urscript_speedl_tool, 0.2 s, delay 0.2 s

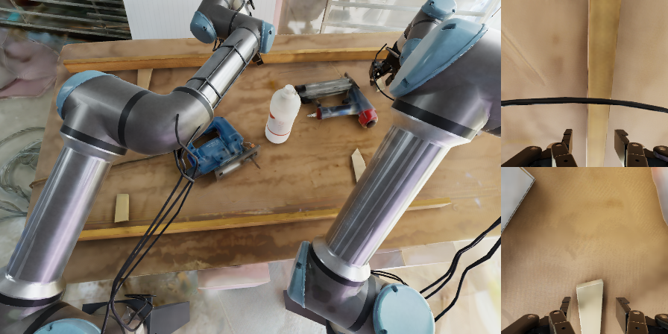R 501 747 679, 0 99 10, -100 0 -3, 53. L 65 732 765, 42 90 4, -11 1 99, 50. Camera 768, 4 91 41, 100 -5 0

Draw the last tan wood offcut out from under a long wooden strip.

speedl(in_tool([-0.009, 0.002, -0.104, -0.01, 0.01, -0.02]), a=5) # right
rq_move(100) # right
speedl(in_tool([-0.043, 0.001, -0.095, 0.00, 0.01, -0.02]), a=5) # left
rq_move(108) # left
